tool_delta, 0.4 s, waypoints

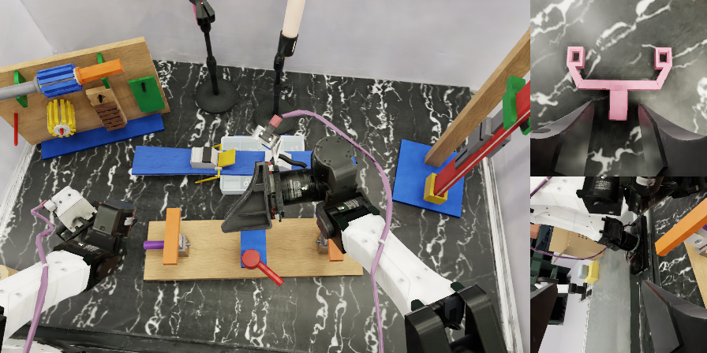R -49 641 216, -99 4 -13, -3 89 46, 80. L -363 871 256, -58 61 54, 69 2 72, 42. Camera 893, 1 91 41, 100 -1 0

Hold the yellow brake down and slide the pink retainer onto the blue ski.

R500500500500500500501 L500501500499500500495
